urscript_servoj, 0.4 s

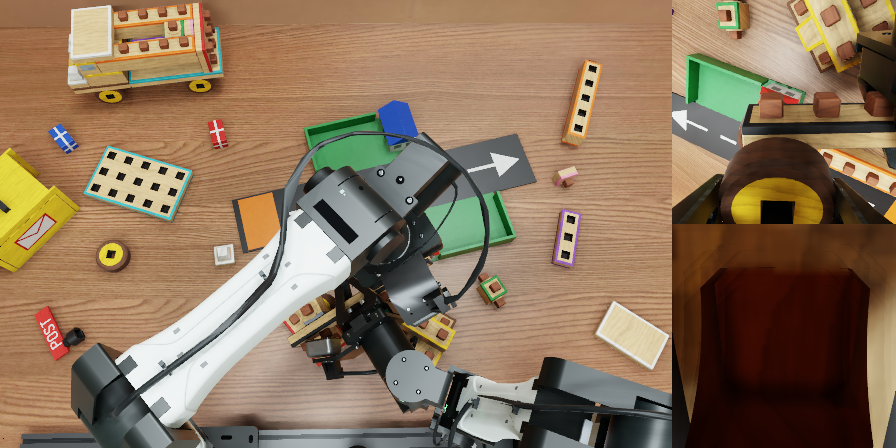R joints 67 93 12 72 37 -107, 225 21 137, 87 49 -11, -10 38 92, 27. L joints -48 99 97 -69 7 103, 236 -52 221, 12 -32 -94, -43 84 -34, 51. Camera 31 40 899, 34 -1 -94, -2 -100 0
servoj([1.1779, 1.6189, 0.2076, 1.2575, 0.6471, -1.8620]) # right
rq_move(180) # right
servoj([-0.8425, 1.7223, 1.6845, -1.2119, 0.1263, 1.8064]) # left
rq_move(117) # left

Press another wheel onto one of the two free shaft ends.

servoj([1.1800, 1.6122, 0.2094, 1.2525, 0.6523, -1.8487]) # right
rq_move(255) # right
servoj([-0.8288, 1.7092, 1.6845, -1.1950, 0.1338, 1.8094]) # left
rq_move(227) # left
